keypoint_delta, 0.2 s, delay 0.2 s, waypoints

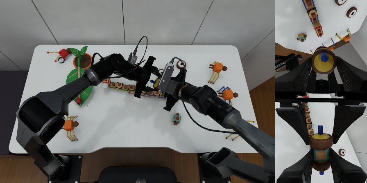R 118 648 287, -34 79 52, 38 -39 84, 31. L 84 644 301, 74 67 -4, 36 -35 86, 52. Camera 854, 1 93 38, 100 -1 0

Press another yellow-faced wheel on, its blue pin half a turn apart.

R500500500512488526488512474 L500500502507495509493505483
